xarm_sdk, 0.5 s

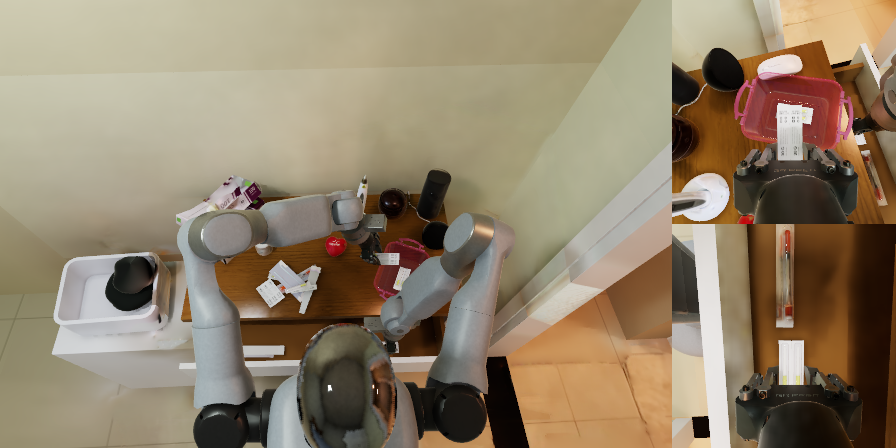R 256 -174 -135, -1 0 -100, 100 -4 -1, 37. L 455 -147 122, 0 -41 -91, -98 20 -9, 36. Camera -100 25 1240, 52 -3 -85, -5 -100 1
right.set_servo_cartesian([256.5, -174.1, -134.5, -179.6, 0.2, 87.4])
right.set_gripper_position(307)
left.set_servo_cartesian([455.0, -147.3, 122.4, -174.1, -23.6, -104.0])
left.set_gripper_position(301)

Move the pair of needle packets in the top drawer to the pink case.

right.set_servo_cartesian([257.4, -174.1, -23.5, -179.6, 0.1, 87.2])
right.set_gripper_position(250)
left.set_servo_cartesian([458.6, -218.8, 51.0, -171.6, -28.9, -107.1])
left.set_gripper_position(262)
